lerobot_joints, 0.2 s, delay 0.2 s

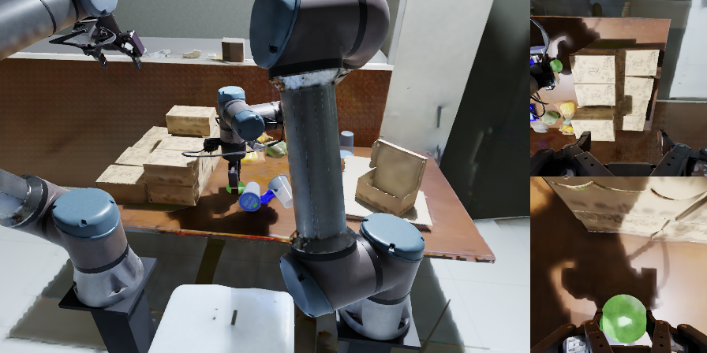R joints 120 -70 113 -133 -90 114, 390 79 36, -1 0 -100, 99 11 -1, 55. L joints 72 -127 113 -102 -82 -16, 370 366 414, 46 0 -89, -2 100 -1, 87. Camera -491 -128 643, 84 11 -53, 13 -99 0
{"right_j1.pos": 120.3, "right_j2.pos": -69.8, "right_j3.pos": 113.1, "right_j4.pos": -133.2, "right_j5.pos": -89.7, "right_j6.pos": 114.5, "right_grip.pos": 63, "left_j1.pos": 72.4, "left_j2.pos": -126.7, "left_j3.pos": 113.0, "left_j4.pos": -102.4, "left_j5.pos": -81.9, "left_j6.pos": -16.4, "left_grip.pos": 100}

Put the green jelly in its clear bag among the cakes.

{"right_j1.pos": 120.2, "right_j2.pos": -70.4, "right_j3.pos": 112.7, "right_j4.pos": -132.4, "right_j5.pos": -89.7, "right_j6.pos": 114.0, "right_grip.pos": 64, "left_j1.pos": 72.4, "left_j2.pos": -126.7, "left_j3.pos": 113.0, "left_j4.pos": -102.4, "left_j5.pos": -81.9, "left_j6.pos": -16.4, "left_grip.pos": 100}
